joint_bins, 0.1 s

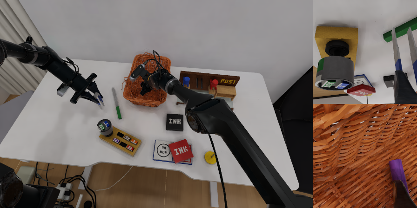R joints 35 169 -142 -6 26 -26, 545 70 42, 53 35 -77, 80 -51 32, 24. L joints 10 129 -79 -37 62 -42, 372 247 120, -13 -56 -82, 96 -28 4, 21. Camera -1 -35 681, 55 6 -83, 10 -99 0

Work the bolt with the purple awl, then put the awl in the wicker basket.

127 119 138 130 127 126 63 122 123 125 135 128 123 49
